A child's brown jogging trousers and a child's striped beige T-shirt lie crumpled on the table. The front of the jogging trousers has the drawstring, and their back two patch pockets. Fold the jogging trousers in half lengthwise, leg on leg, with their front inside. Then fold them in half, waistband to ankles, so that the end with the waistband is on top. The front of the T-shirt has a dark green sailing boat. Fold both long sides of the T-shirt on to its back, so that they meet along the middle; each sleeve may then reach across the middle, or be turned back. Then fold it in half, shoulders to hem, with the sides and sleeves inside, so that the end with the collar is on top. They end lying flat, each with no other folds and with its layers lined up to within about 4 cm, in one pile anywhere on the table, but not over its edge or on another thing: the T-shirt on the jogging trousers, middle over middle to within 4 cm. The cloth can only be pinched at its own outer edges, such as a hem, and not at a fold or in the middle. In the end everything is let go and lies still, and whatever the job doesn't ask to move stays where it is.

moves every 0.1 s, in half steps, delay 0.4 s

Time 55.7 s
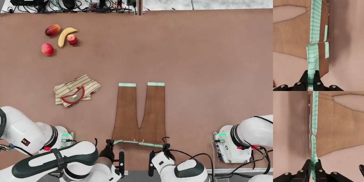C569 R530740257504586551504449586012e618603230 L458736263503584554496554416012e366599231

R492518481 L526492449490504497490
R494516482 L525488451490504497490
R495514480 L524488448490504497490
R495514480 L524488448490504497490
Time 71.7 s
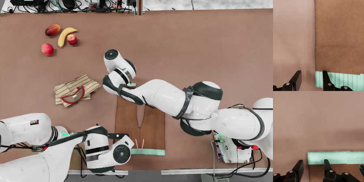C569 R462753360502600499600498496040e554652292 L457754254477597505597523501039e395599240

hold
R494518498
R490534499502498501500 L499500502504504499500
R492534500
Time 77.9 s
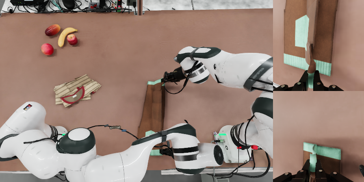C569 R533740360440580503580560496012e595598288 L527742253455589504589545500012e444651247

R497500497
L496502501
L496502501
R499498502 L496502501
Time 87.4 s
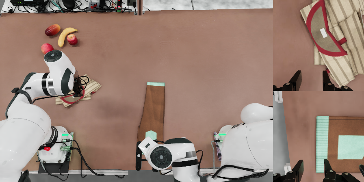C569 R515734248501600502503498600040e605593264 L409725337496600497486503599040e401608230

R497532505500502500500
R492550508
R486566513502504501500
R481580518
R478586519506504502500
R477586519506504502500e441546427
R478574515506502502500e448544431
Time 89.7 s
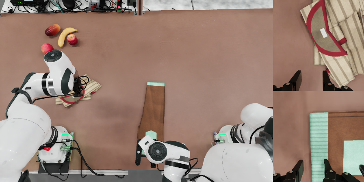C569 R514753250501600499506501600038e594602249 L409725337496600497486503599040e401608230

R507506504501502498488
R507506504501502498488
R507506504
R508506502
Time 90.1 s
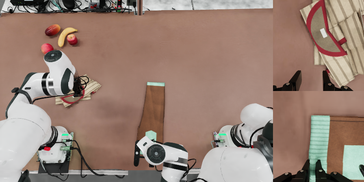C569 R512754250501600501506499600012e593604248 L408725337496600497486502599040e401608230

R508506502
R508504502
R508504502
R508504502
R508506502
R508504502
R508504502
R508504502
R508504502
R508504502
R507494506
R508484508
R509454515
R510424519
R512394524
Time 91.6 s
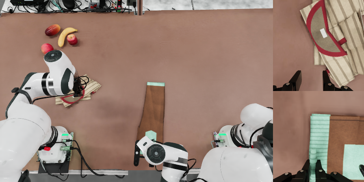C569 R512754250501600501506499600012e593604248 L408725337496600497486502599040e401608230

R515370521
R522356528490502499490
R529352539486502498490
R536354551482502497490
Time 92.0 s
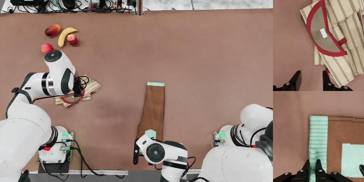C569 R511749254500600504506496600012e596601250 L408725337496600497486502599040e401608230

R543358557480502497490
R542364561480502499490
R541370564480502499490
R537378574479500501490e606500682
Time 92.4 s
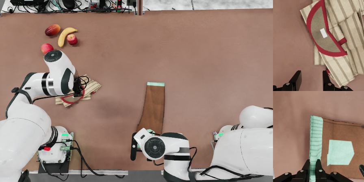C569 R509730261500600504506496600012e605594262 L409725337496600497486503599040e401608230

R532384585483500502490e600510662
R528392590483502502490
R526402589485502502490
R523410595487500503490
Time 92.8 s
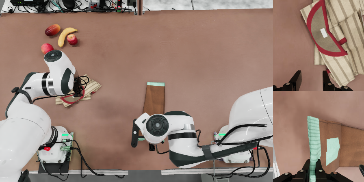C569 R512713272501600497506503600012e616590283 L409725337496600497486503599040e401607230

R523416603489498503490
R521428609487496503490
R523436611487496503490
R523450611487496503490
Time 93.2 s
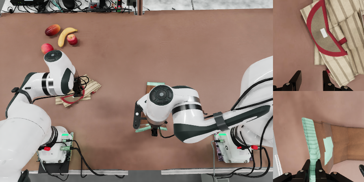C569 R514700285501599489508511599012e625591299 L409725337496600497486503599040e401607230

R524462607485496502490
R523482601483496502490e528528561
R523498595479496503490e519530561
R520516582477496502490
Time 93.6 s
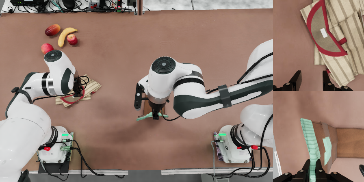C569 R514692301500599483508517598012e630593305 L409725337496600497486503599039e401607230

R519526569475496502490
R517540560473498501490
R515550553471496501490
R514558549470496503490
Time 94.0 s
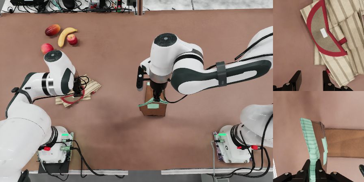C569 R516692318499597477507523597012e631596311 L409725337496600497486503599039e401607230

R513562547468496502490
R512564542465496501490
R510566542464496503490
R507568543464496503490
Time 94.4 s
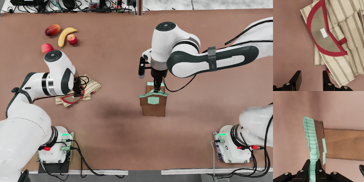C569 R518699330498595470508530595012e629599317 L409725337496600497486503599039e401607230

R507568543465494501490
R509572546467494502490
R508576548469494500490
R509580546471494501490
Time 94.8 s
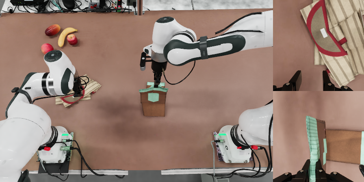C569 R519707340496591459508541591012e627607327 L409725337496600497486503599039e401607230

R510584542471494501490
R509584537473492499490
R509586535473492499490
R508584531476492498490
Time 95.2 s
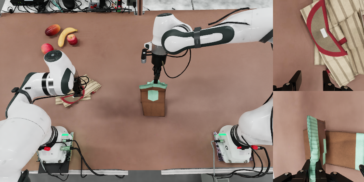C569 R519715349495585448507552585012e625617338 L409725337496600497486503599039e401607230

R507584529478494498490
R509582523480494499490
R511580521482494499490
R512576518482492497490
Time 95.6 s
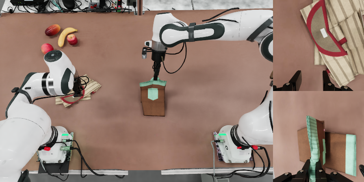C569 R520724357494580440506561579012e623628345 L409725337496600497486503599039e401607230

R514574516484492498490e475584526
R513566507486494496490e478572521
R513560499488494497490
R513548489488494497490
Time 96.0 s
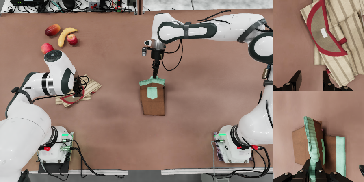C569 R520731364493575435506566575012e619637349 L409725337496600497486503599039e401607230

R515540483489494495490
R516536479491494496490
R516536477491494496490
R517536475491494496490
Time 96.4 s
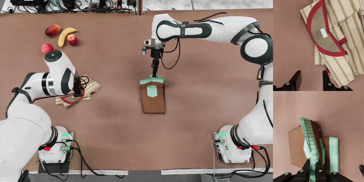C569 R519735368493574433505567574012e617642351 L409725337496600497486503599039e401607230

R517536475491494496490
R513536481493494496490
R508528486494496498490
R502518492
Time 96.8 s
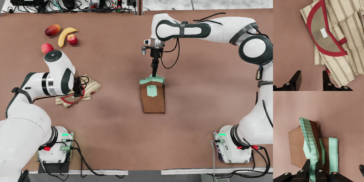C569 R520735367493573432505568573012e616644351 L409725337496600497486503599039e401607230

R499508496
hold
R500492500
R502490501
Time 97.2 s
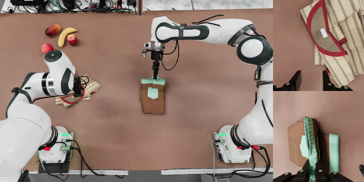C569 R521740365496571430505570571012e616647352 L409725337496600497486503599039e401607230

R504492501
R504494501
R506496500
R506496500
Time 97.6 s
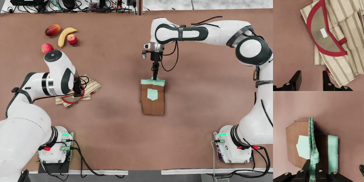C569 R521740365496571429504571571012e616649353 L409725337496600497486503599039e401607230

R506496500
R506496500
R504496499
R504496499
R503498497
R503500497
R502500494
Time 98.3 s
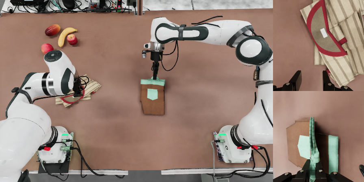C569 R521740365496571429504571571012e616648353 L409725337496600497486503599039e401607230

R501502496
hold
hold
hold
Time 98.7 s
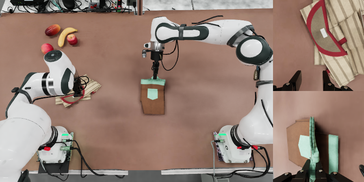C569 R521740365496571430504570571012e616648353 L409725337496600497486503599039e401607230

hold
hold
R498500499500502500522
R498500499500502500522
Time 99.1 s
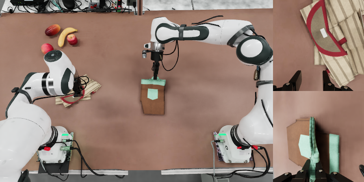C569 R522740365497571429504571571012e616648353 L409725337496600497486503599039e401607230

R498500499502502501522
R498500501502502501511
hold
hold
hold
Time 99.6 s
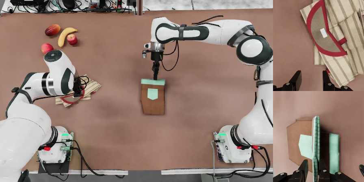C569 R522740365497571430504571571034e616648353 L409725337496600497486503599039e401607230

hold
hold
hold
hold
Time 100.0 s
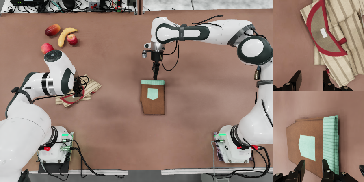C569 R522740365496572430505570571034e617647353 L409725337496600497486503599039e401607230

hold
hold
R498496506
R500490515
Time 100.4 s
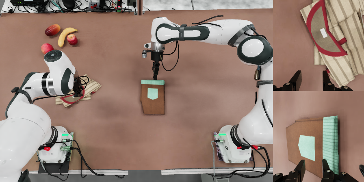C569 R522740365496572430505570571034e617647353 L409725337496600497486503599039e401607230

R501476537
R502462556
R505436561510498501516
R506414555519496499516
R511396507535494499515
R521380460547492496500
R538380411558492492500
R561386377567492490500
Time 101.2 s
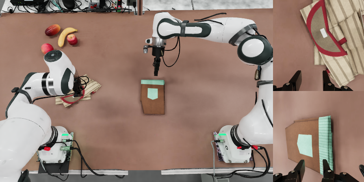C569 R522734373494574433507567574049e618643351 L409725337496600497486503599039e401607230

R578394357574494486500e562250268
R582404375569496487500e540280242
R582440399560498485500e515328252
R574460428550500482500
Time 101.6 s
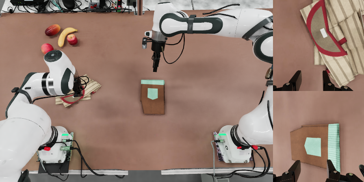C569 R519714366492587450504550587050e624623340 L409725337496600497486503599039e401607230

R555470454543500486500
R534442449543500493500
R511424459536498503500
R496408466532496510500
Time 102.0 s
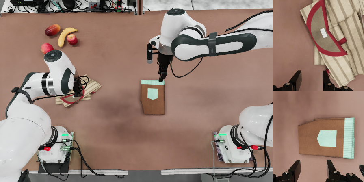C569 R529701345497597477504523597050e633598314 L409725337496600497486503599039e401607230

R486414484519496515500
R485426502511496515500
R485436517507496514500
R484442523507496512500
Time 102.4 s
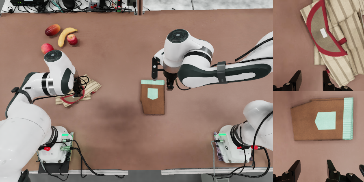C569 R536701335507600496506503600050e636592300 L409725337496600497486503599039e401607230

R482442522508496510500
R478444519508496510500
R479446515506496510500
R487458511502498507500
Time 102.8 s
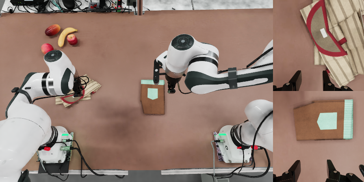C569 R536699333505600498506502600050e642592301 L409725337496600497486503599039e401607230

R496476507
R501492504
R501504502
R500508500
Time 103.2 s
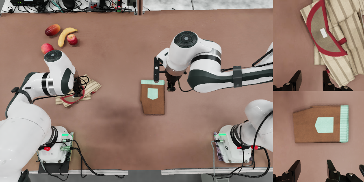C569 R534692335500600501504499600050e644593302 L409725337496600497486503599039e401607230

R500508500
R500508500
R500508500
R498508499
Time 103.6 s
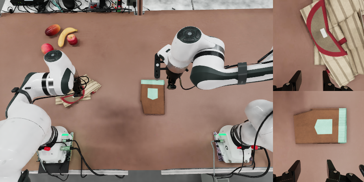C569 R534691335499600500504500600050e646593303 L409725337496600497486503599039e401607230

R498508501
R498506501
R498504501
R496502501
R496500501
R496498501
R494496500
R494496500
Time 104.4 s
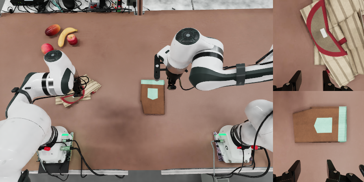C569 R534692335501600501504499600050e645593302 L409725337496600497486503599039e401607230

R496496501
R496498499
hold
hold
hold
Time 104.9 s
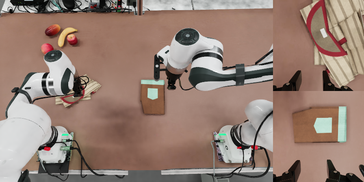C569 R534692335500600501504499600050e645593302 L409725337496600497486503599039e401607231

hold
L500502506500498500500
L501506513499496502500
L505514530495490503490
L510520542492484506490
L517530562488476507490
L525536577483472508500
L532540585480470507500
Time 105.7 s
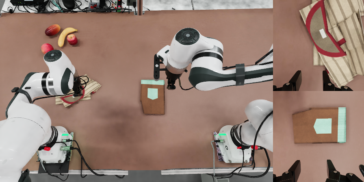C569 R534692336500600501504499600050e645593302 L408726338495600497485502599039e403607234

L538540586480468505500
L539542580481470501500
L539544574484472500500
L533548554487480501500
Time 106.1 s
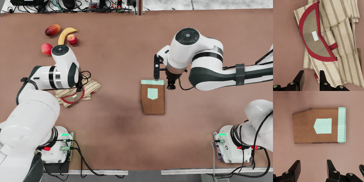C569 R534692336500600501504499600050e645593302 L407730347488599492472504596029e410604249

L527554538491484502500
L520552518495492503500
L514550504
L513540497
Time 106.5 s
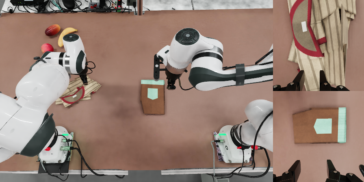C569 R534692335500600501504499600050e645593302 L410737359488598482459511590029e414601272

L511532497
L511522497
L511514499
L508510500
